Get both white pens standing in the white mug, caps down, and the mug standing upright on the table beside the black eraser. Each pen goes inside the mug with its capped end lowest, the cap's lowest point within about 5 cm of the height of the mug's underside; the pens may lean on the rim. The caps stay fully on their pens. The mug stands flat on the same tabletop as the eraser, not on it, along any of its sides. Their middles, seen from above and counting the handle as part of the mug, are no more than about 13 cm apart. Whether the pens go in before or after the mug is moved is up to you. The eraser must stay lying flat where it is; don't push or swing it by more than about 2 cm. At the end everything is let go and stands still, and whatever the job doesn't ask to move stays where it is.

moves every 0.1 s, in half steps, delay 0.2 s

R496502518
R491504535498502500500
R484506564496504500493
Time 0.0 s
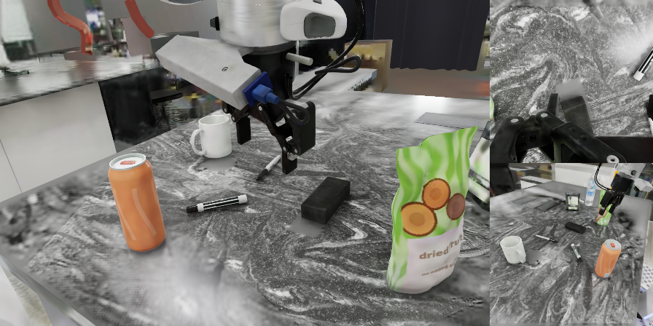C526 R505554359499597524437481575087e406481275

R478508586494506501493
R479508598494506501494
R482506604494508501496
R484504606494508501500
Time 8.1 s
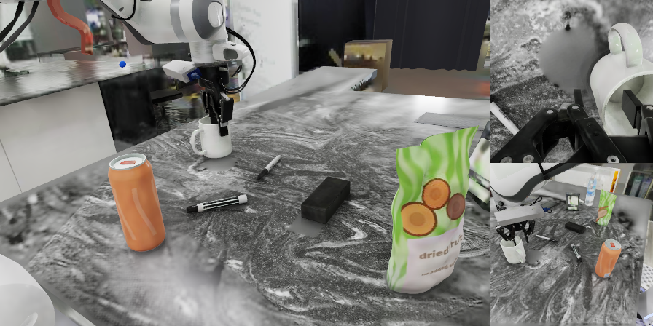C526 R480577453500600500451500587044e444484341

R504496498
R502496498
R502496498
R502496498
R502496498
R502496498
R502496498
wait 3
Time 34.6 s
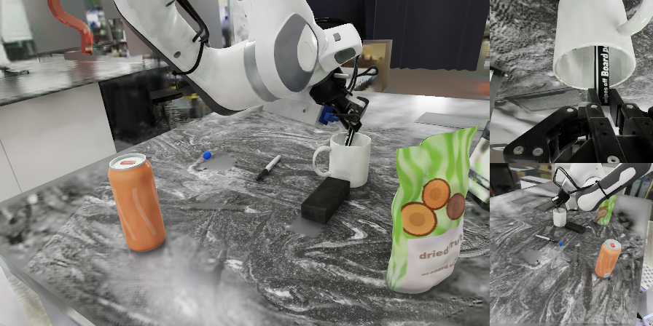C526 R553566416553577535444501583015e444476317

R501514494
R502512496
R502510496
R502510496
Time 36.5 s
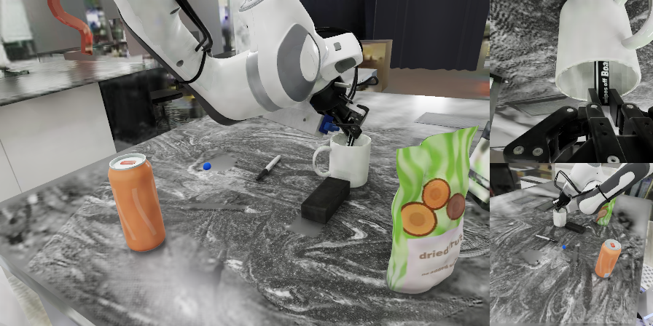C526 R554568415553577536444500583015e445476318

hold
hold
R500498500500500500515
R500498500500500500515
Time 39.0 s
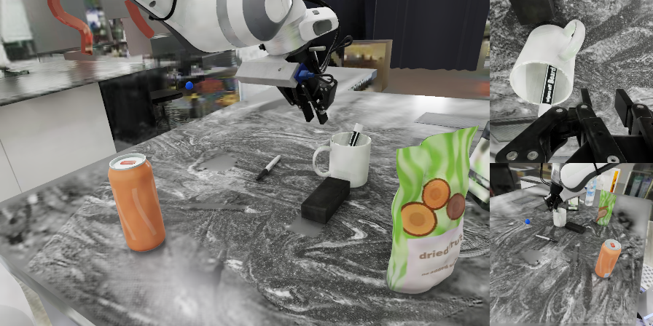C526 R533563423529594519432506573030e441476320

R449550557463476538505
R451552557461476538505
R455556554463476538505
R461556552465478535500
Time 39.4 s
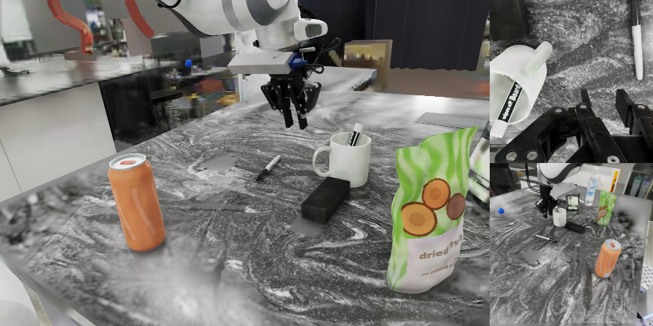C526 R523568429512599503424507564036e447480330

R472546543475482529500
R479542538478486526500
R483536530482488524500
R482532526484488522500
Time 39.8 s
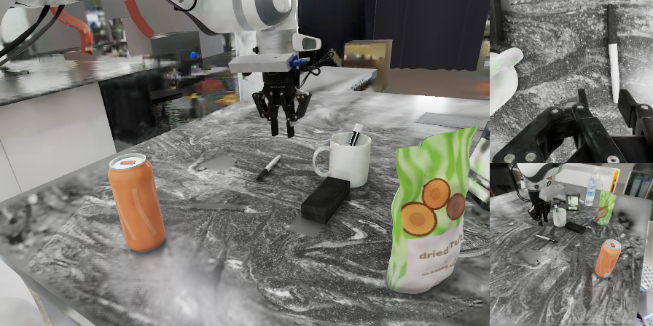C526 R517575434500599488418506556036e454487341

R484528522486490519500
R486524519488490519500
R490518517491492515500
R491518515491494515500
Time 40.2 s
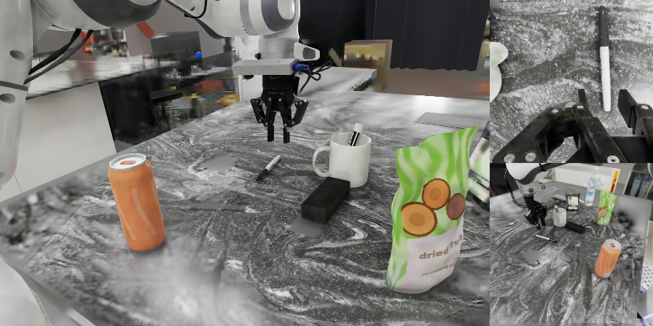C526 R515579436493598481415505552036e457493347

R489518513491494515500
R487520511491494515500
R489520511491494515500
R491516511495496513500
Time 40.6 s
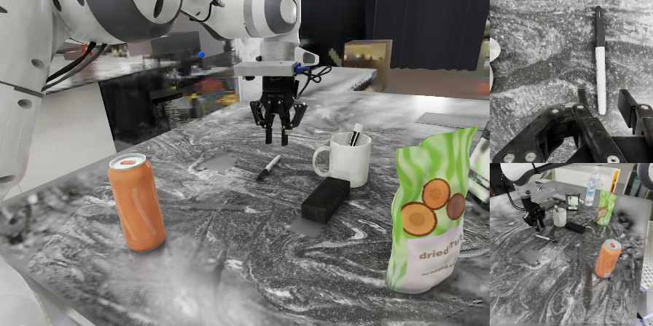C526 R514581438491597477414504550036e459497351

R495510509497496510500
R495506507497498508500
R494504503499498508500
R494504503499498508500
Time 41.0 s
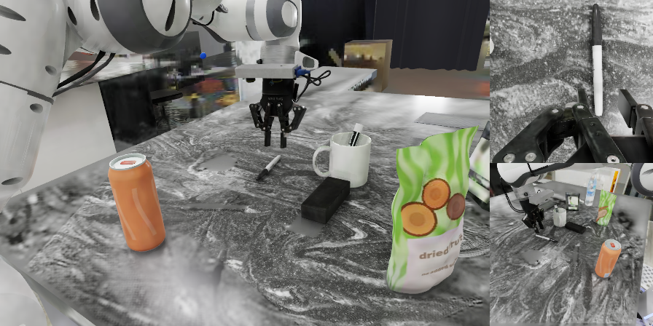C526 R514583439489596475413503549036e460499353

R494504501499498508500
R494504501499498508500
R494504501499498508500
R494506501499498508500
R494506501499498508500
R496506502499498508500
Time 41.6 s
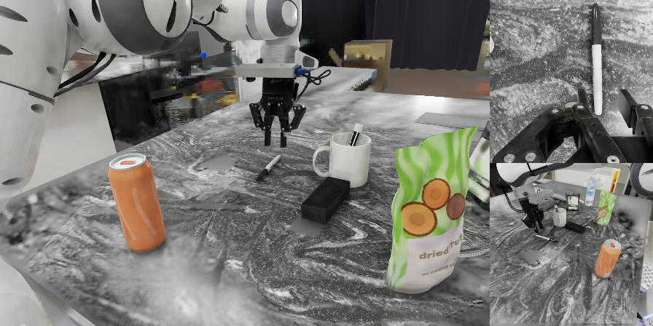C526 R513582439489596475413503549036e461499353

R496504502499498506500
R498504502499500506500
R498504500
R498504500
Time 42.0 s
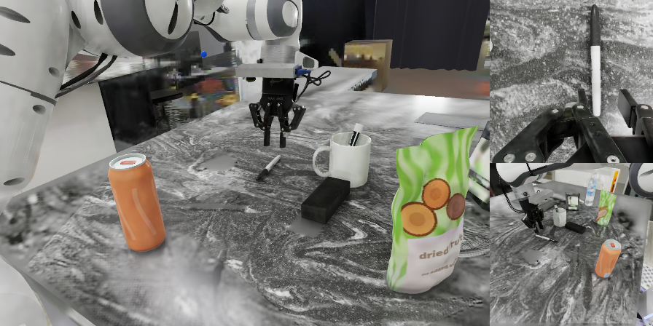C526 R513582439488596475413502549036e461500354

R498504500
R498504500
R498504500
R498504500
R498504502
R500504502
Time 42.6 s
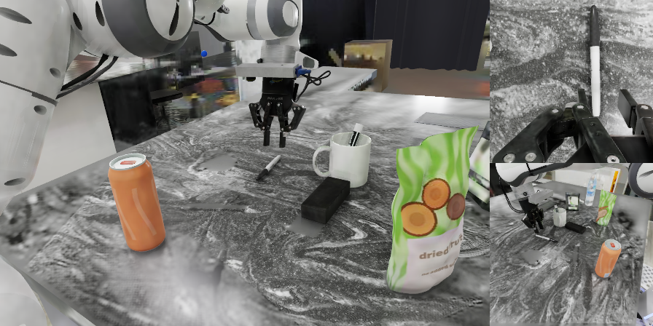C526 R513583439487596474413502549036e461500354

hold
hold
hold
hold
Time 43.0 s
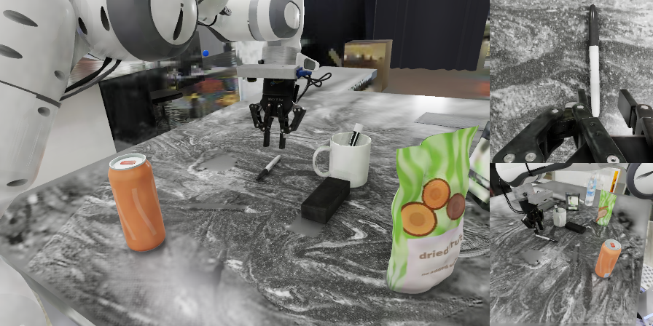C526 R513583439486596474413501549036e462501355

hold
hold
hold
hold
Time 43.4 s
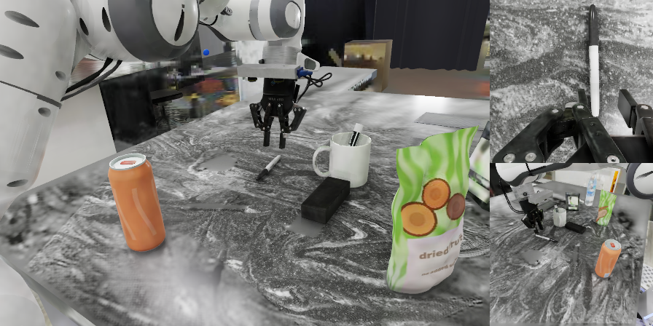C526 R513583439486596474413500549036e462502355

R500518500500498500500
R502532500500496500500
R502542500
R504544502502494498500
R504540504502496498500
R506534503504496496500
R506530501504496496500
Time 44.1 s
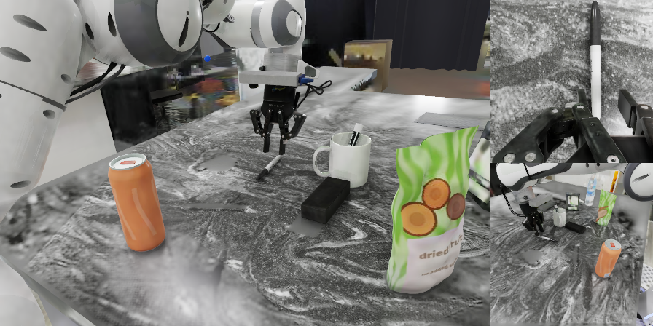C526 R513588439484595473412499547036e463503356

R506526501504496496500
R506526499504496496500
R506526501503496494500
R506522499503498494500
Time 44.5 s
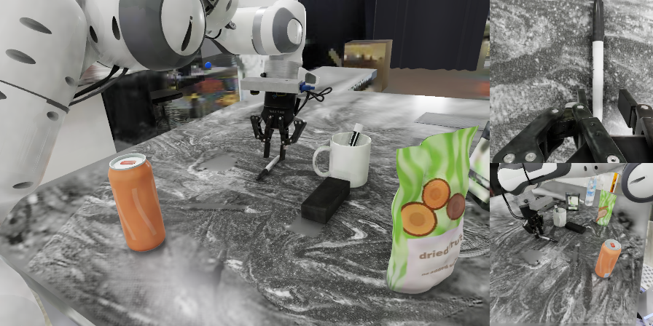C526 R513591439484595472411498546036e463504356

R506516499503498494500
R506510499503498494500
R506510499503498494500
R506510499503498494500
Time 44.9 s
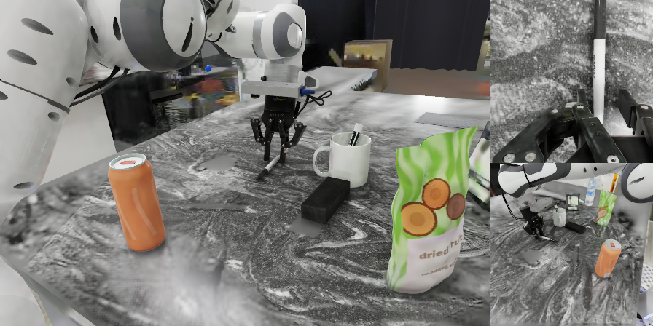C526 R513593439484595473411498545036e463504356

R506510499503498494500
R506510499503498494500
R506510499503498494500
R506510497501498494500
R503510494
R503508494
R503508494
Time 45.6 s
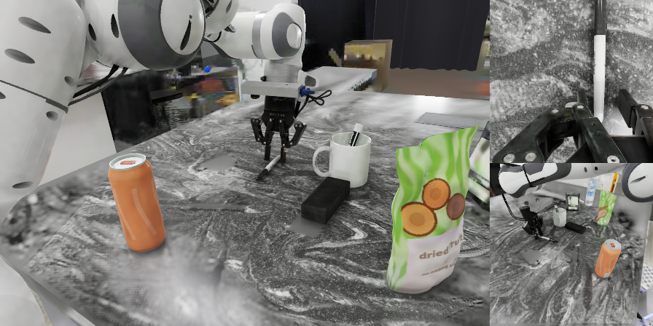C526 R513593440485596474411499545036e463504356

R503508494
R503508494
R503508494498498498464
R503508494498500498464
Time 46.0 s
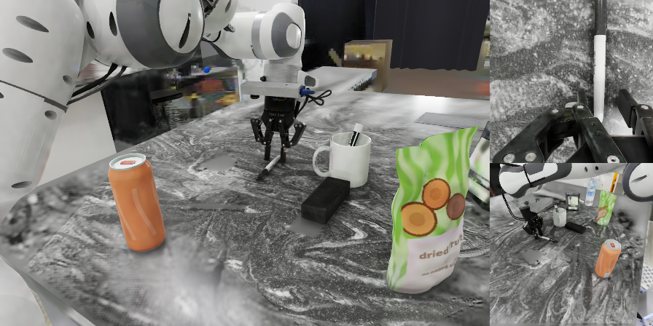C526 R513593440486596474411499545036e463503356

R501508494498500498466
R498510496498500500476
R494510497498500500486
R494510497498500500491
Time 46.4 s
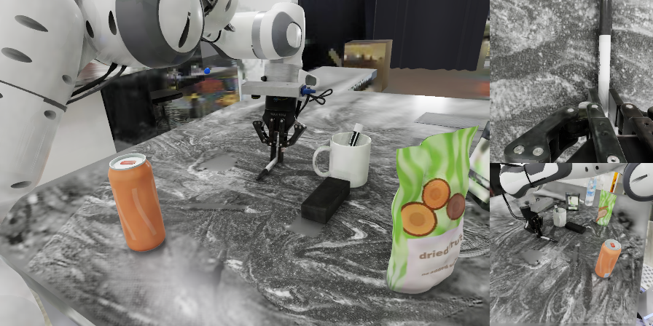C526 R514593439487596474411500545009e463503356

R494510497498500500491
R494510497498500500491
R494510497
R494510497
R494510497
R494510497
R496494496500500500491
R497478494502502498491
R507452489509506489491
R517424484514510483491
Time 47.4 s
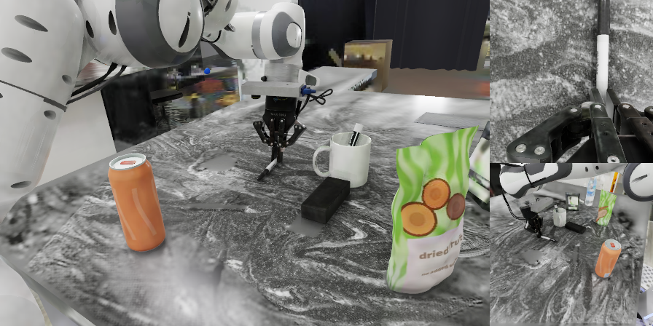C526 R514593439487596474411500545009e462502355

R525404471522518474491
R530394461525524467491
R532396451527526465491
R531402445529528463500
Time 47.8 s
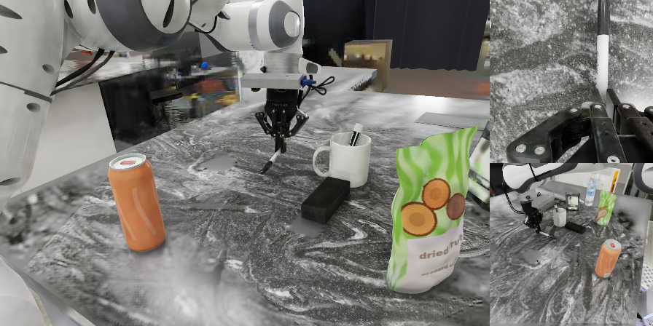C526 R519583441496599486413504549002e459495349

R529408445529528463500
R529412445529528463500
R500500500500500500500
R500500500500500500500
